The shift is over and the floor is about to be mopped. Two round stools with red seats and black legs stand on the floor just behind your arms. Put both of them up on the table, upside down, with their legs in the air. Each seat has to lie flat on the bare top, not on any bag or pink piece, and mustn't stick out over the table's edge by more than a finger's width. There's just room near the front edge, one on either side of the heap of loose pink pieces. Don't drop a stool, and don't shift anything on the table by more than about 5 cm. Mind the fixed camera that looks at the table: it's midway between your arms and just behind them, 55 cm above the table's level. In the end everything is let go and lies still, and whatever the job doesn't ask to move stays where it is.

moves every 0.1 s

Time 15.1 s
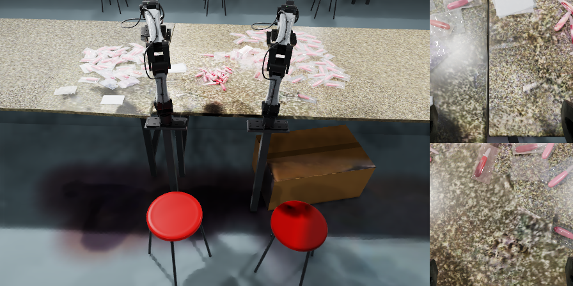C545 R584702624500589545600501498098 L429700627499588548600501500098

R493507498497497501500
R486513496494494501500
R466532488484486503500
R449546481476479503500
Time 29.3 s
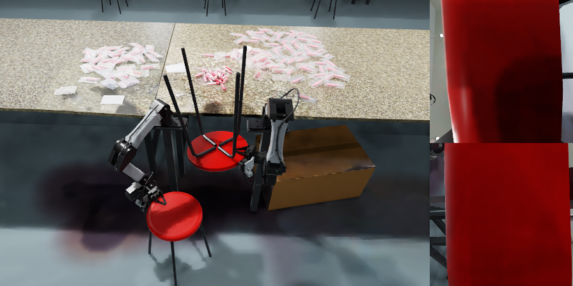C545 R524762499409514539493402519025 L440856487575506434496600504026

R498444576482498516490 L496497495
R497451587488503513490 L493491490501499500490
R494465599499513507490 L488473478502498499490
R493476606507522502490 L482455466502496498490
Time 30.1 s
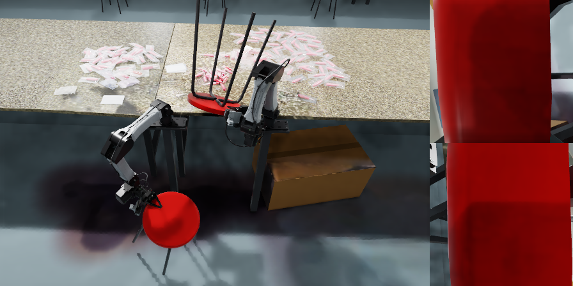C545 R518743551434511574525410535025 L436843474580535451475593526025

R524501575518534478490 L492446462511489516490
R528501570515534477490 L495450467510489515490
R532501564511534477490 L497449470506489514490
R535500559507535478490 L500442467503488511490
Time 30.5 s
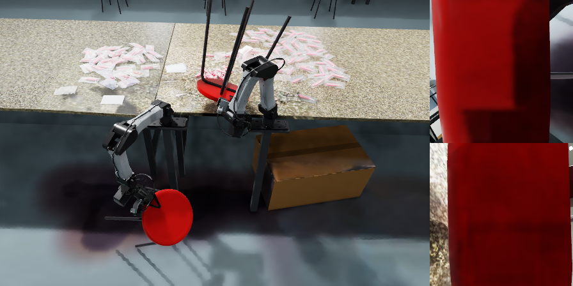C545 R522743572472513595527406521025 L434845478566573485439564546025

R537500554504535479490 L499436461499488510490
R539500551502534480490 L497435458498488511490
R543501547500534480490 L493438460498488513490
R545502543499533479490 L489442465501488516490
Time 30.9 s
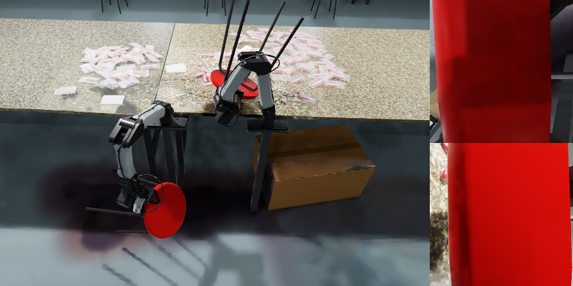C545 R531743589516518597531406512025 L433837479550586511419541542025

R549504539497533478490 L485444474504488519490
R551505536495532477490 L482446483507488522490
R554506532492531476490 L477446490509488525490
R556506528489531476490 L473445494511488528490
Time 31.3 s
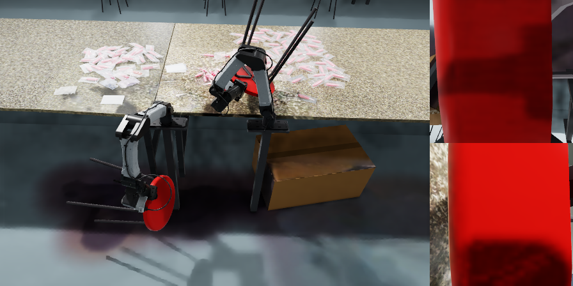C545 R545745603557522579531405504025 L429830483526591533406516530025

R555507522488528478490 L467443496512488531490
R554507518486526479490 L462441498512488533490
R547505512487520482490 L459441499511488534490
R540504509487516484490 L457442500511489534490
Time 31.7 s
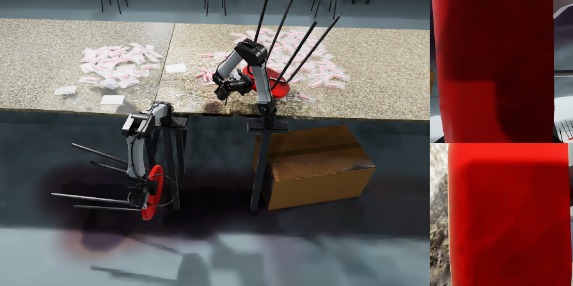C545 R559746610580524555529404500025 L425822488503586550402493518025

R529502505488508485490 L461447497507491530490
R521501502488503485490 L465452494504493526490
R514500500489498485490 L470458490500495520490
R510499499490495484490 L475460487499496517490
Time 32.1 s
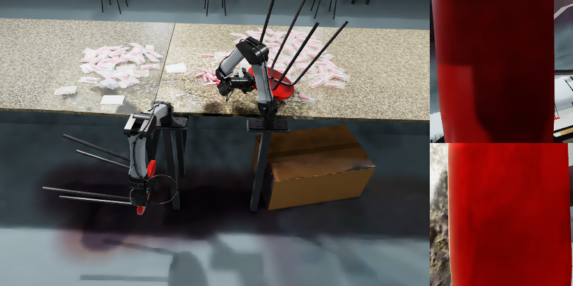C545 R565747611587527542530405500025 L420818491487581558403477510025

R509499499490494484490 L478461487498497515490
R509499498491493485490 L478462487498497514490
R509498498491493485490 L478462488498497514490
R509498498491494485490 L478462488498496514490
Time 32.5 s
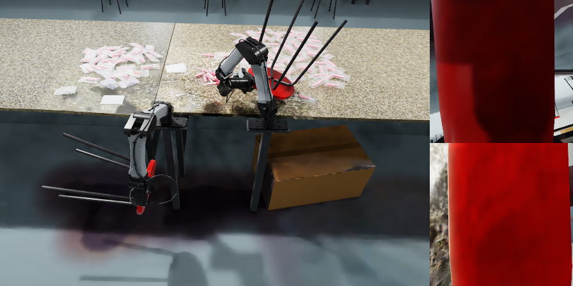C545 R565748611587525542527404502025 L420816491487580558404476511025

R509498498492494486490 L478465488498496514490
R507498499494495490490 L479473488498495513490
R503499500498496495490 L482483491498495510490
L486490495499495508490
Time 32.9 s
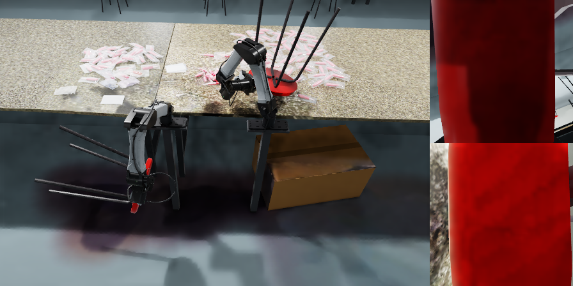C545 R567747611587519545517402509025 L417810488480581556406469511025

L490495499501496505490
L494498501501497503490
L496499501
L497499501
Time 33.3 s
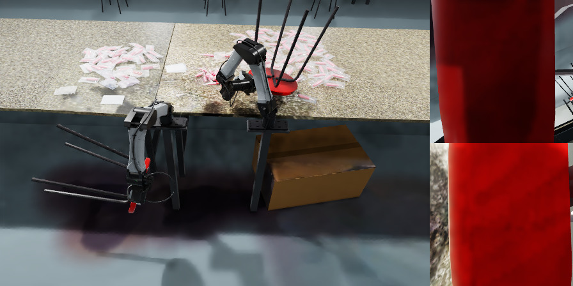C545 R567747611587518546516402509025 L415809488476580555406466509025

L498499501
hold
hold
hold
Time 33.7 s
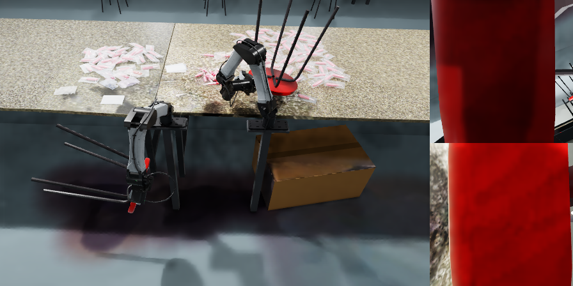C545 R567747611587518546516402509025 L415809488476580555407465508025

hold
R500507500499502501490 L498497503502499502490
R500514501498503501490 L495495505504499504490
R499521502498504503490 L487487511508497510490
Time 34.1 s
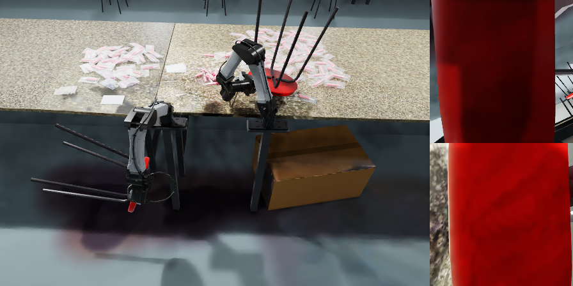C545 R567748611587518545516402509025 L415808488475579556407465507025

R499524503498505504490 L480480515510496516490
R499522504497505504490 L467470518512495523490
R499519505497505503490 L457463519513495529490
R497516506497504503490 L447453521511496534490
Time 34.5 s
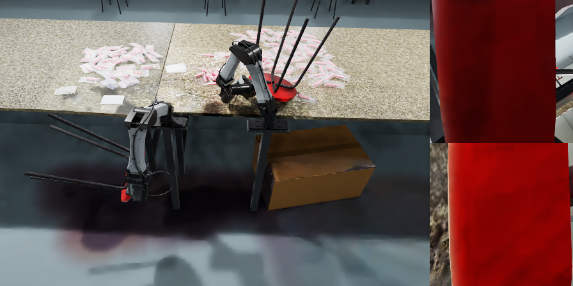C545 R567756612589521541519402509025 L410801495462565566412453496025

R496514507498503503490 L440446521509496538490
R495515506499503508519 L436441523504498539490
R495517503500505513519 L436437526502498539490
R492523500498507519527 L441436531498500538490
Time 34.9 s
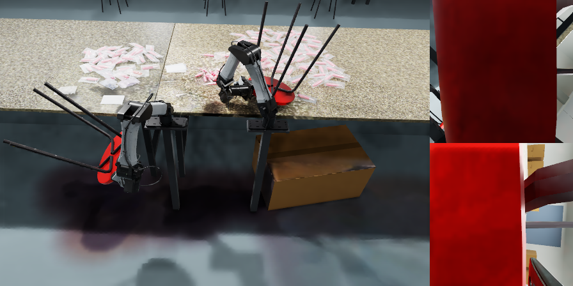C545 R566760614588523542521403509042 L394783503445544571430429490025

R491531492495512526512 L446437533495501537490
R490534488491513530511 L453442539493504535490
R486538485490514532506 L457445544492506534490
R485534487490511529505 L464454553491509531490
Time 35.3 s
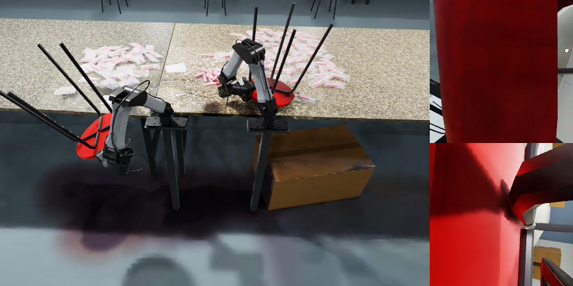C545 R565767614584540537539408510061 L379761518440527575457410498025

R485529490491508526500 L470461560491512529490
R481524490492507523500 L480471567493516525490
R477520490493506521500 L488479571495519522490
R469519486494507519500 L498489573496523518490
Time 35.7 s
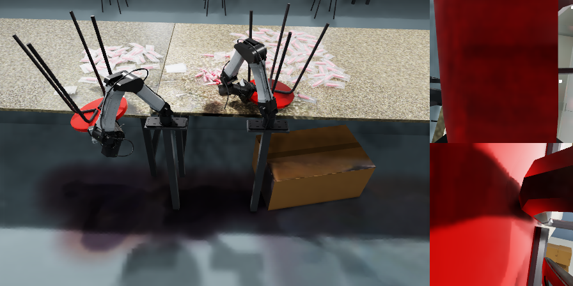C545 R565770612582547532545412515063 L374751541452520586479403511025

R461519483495507519500 L506495573497525515490
R455519480496509519500 L514499571499527511490
R454521480497510519500 L519501569500528509490
R454522477496511517500 L526503564500529507490
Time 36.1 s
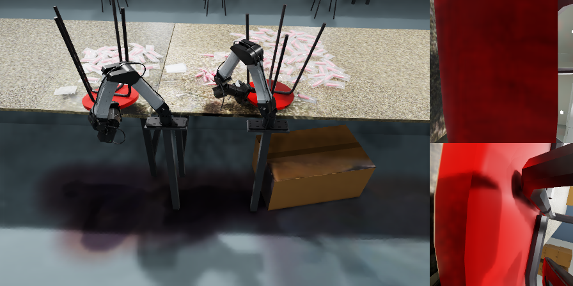C545 R557769608581550531546413518063 L378749565480518596495402518025

R453522476495512517500 L531503562501530505490
R455515470494511519509 L536504558501531504490
R459508464493510520509 L540504555501532503490
R462499451490511525519 L545504551500532501490
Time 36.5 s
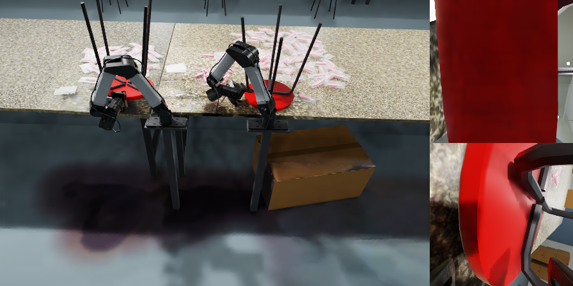C545 R549766603580550533545413521075 L389748585512518598508402517025

R462488442488512529515 L549503547500532500490
R466477441487511532519 L552504543500532498490
R470473442485511531513 L554505539500533496490
R474490455486511526506 L556505534499532495490
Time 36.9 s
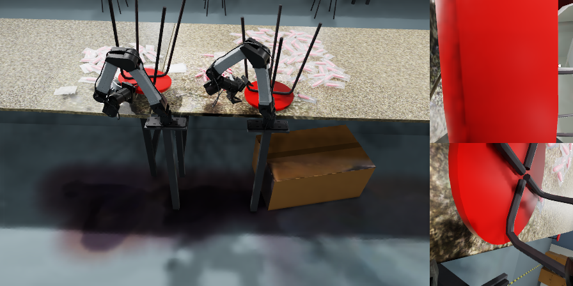C545 R546752594573559535554419524097 L403748599541519589515402514025

R474508466486512522500 L558504530497532494490
R478520472486512517500 L560504524496531493490
R479521474486511516500 L560504520495531493490
R479520475487511516500 L557505514494529493490
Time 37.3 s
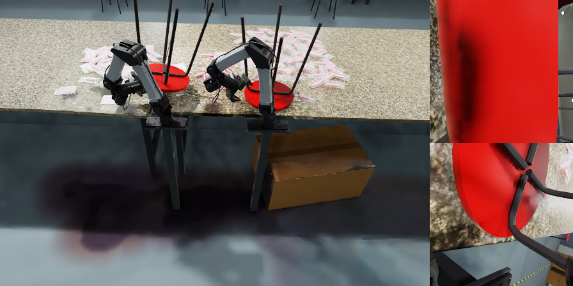C545 R545749591570564533559423524097 L421747609570519569519402507025

R479520475487511516500 L554504510493527493490
R481518476487510514500 L545504505493522494490
R487515477487509511500 L537503503493518495490
R492513479488508508500 L525504501493512496490
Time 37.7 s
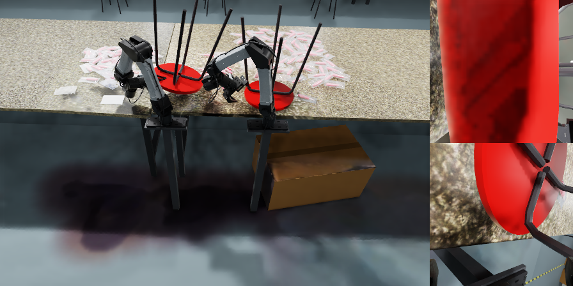C545 R541752589565571529567429523097 L438747612588520544520402504025

R495510481489507506500 L517504501494507496490
R497508483491506504500 L509504501494503496490
R497506486492504503500 L505505501495501496490
R498505489494503503500 L503505501495500496490
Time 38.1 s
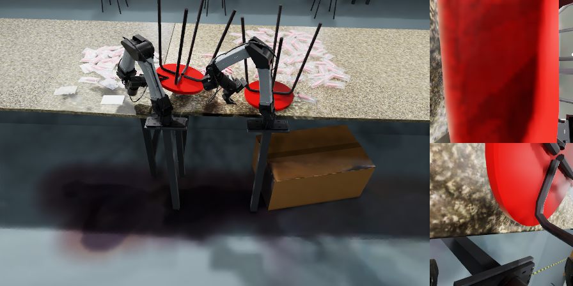C545 R540753586563574522570433525097 L440747612589521540521402505025

R499503493496502502500 L503506501496501496490
R500502496498502501500 L503505501496501496490
R500500498 L503505501496501496490
L503505501496500496490
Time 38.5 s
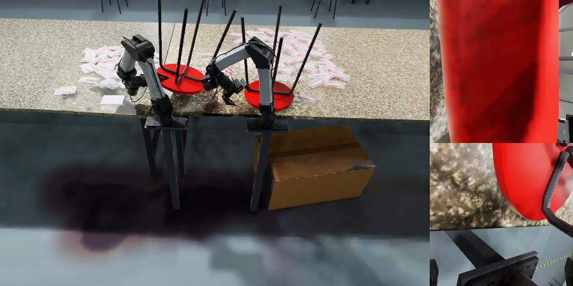C545 R539754585563576519571435526097 L441747612590521539520402505025

L502505501497500496490
L501505501497499497490
L500503501
hold
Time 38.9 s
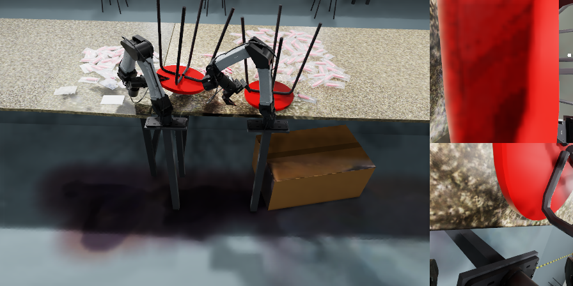C545 R539754585563576519571435526097 L441748612590520539518402508025

hold
hold
hold
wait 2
L499507502500502501490
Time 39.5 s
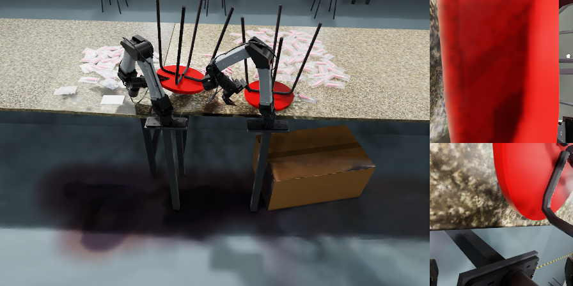C545 R539754585563576519571435526097 L441748612590519539517402508025

L499513503499504501490
L499519505499506502490
L498520506498507504490
L496519507499507505490
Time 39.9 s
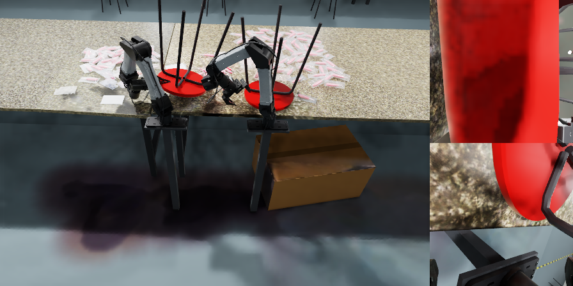C545 R539754585563576519571435526097 L442754614591520535518402509025

L496518506499507505490
L497516504498506504490
L498514504498506503490
L496514502500506508518
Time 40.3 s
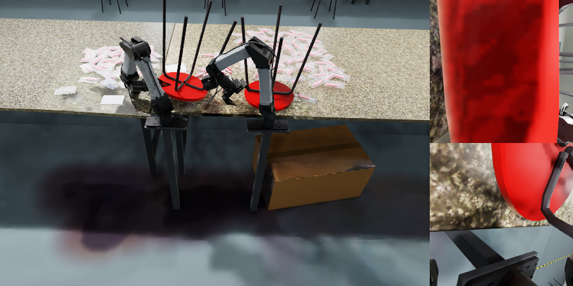C545 R539754585563576519571434526097 L441760615593524530522403509026

L495516501501507513518
L491521498501508519527
L489530491498513526512
L487533487494514529511
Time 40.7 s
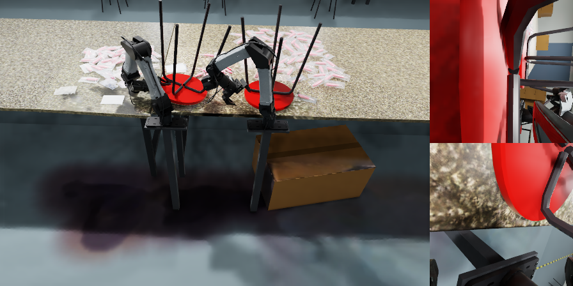C545 R539754585563576519571434526097 L440764618590531531531405506055

L484537484493515533506
L484533485492512530505
L484528488492509526500
L480523488493508523500
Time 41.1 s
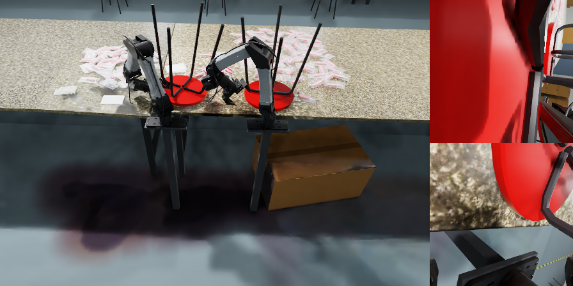C545 R539754585563576519571434526097 L439770617586545526544411507062

L476521487494507521500
L468519484495508520500
L461518482496509519500
L454518480496510519500
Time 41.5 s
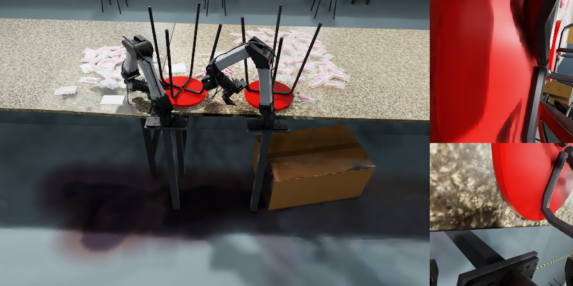C545 R539754585563576519571434526097 L435770614584549524547413513063

L453519480497511519500
L453520478497512517500
L453520476496512517500
L452513478495511519509
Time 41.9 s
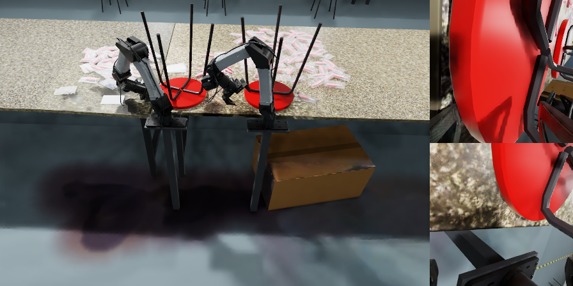C545 R539754585563576519571434526097 L426770612583551524549414513065

L452505478494510520509
L451497477492510525519
L449487475490510529515
L452474476489510531519
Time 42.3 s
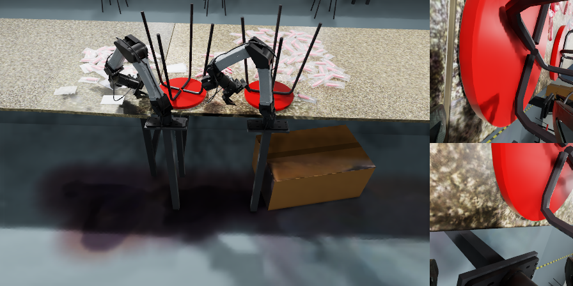C545 R539754585563576519571434526097 L417761612579556526554417514088

L455468476488508531513
L464486476487507527506
L469505476487507523500
L474517476486508519500
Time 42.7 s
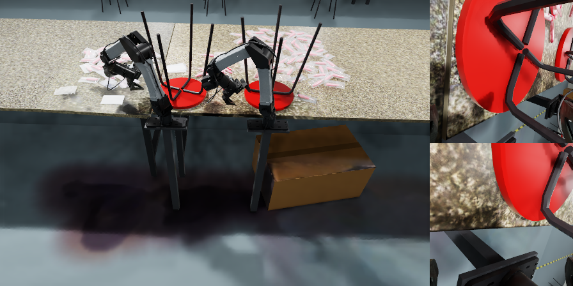C545 R539754585563576519571434526097 L413750612573564527562423514097

L475519476487508517500
L475519477488508517500
L475519478488508517500
L478518478488508516500
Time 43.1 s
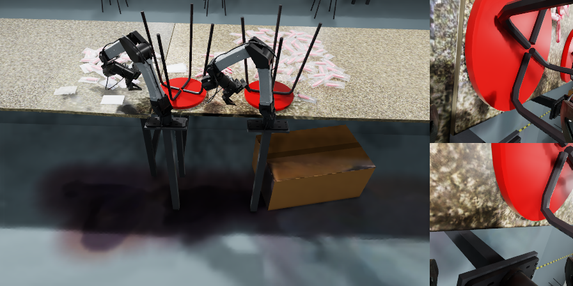C545 R539754585563576519571434526097 L410751611570567526566426515097

L484516478488508513500
L488514479488508511500
L491512481490507509500
L493510483491506507500
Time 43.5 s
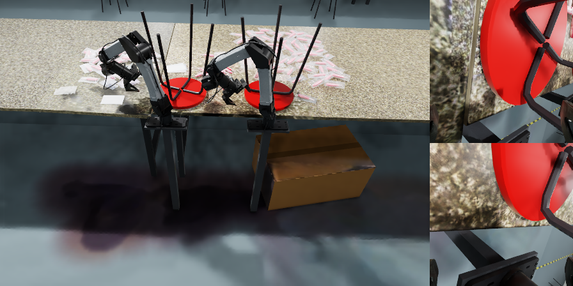C545 R539754585563576519571434526097 L408753609566571522570430516097

L495508486492505506500
L496506488494504505500
L497505491496504503500
L499503494497503502500
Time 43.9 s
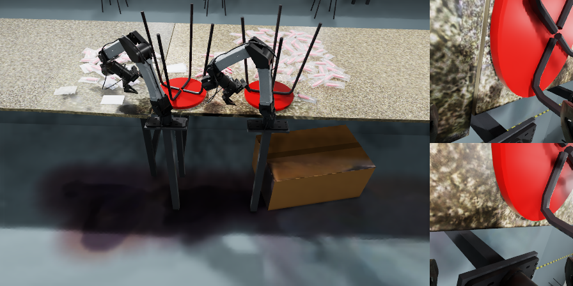C545 R539754585563576519571434526097 L407754606564575515573434518097

L500501497
hold
hold
hold
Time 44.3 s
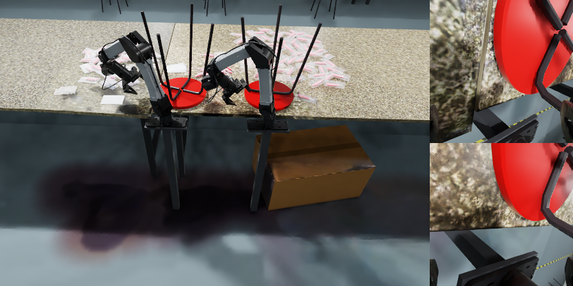C545 R539754585563576519571434526098 L406755606563576513574435518097

hold
hold
hold
hold
